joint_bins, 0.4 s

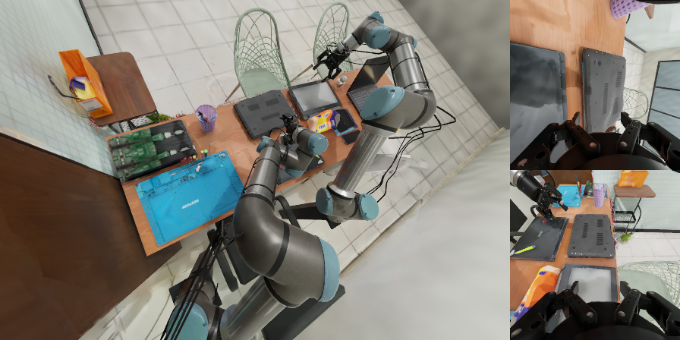R joints 55 -44 47 -73 -67 48, 719 -607 177, -3 50 -87, 100 5 0, 87. L joints -141 -136 -77 -19 114 50, 530 -283 113, 67 -18 -72, 74 3 67, 87. Camera 252 203 822, 16 -32 -94, -44 -87 22

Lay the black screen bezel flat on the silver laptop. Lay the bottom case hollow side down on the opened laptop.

done
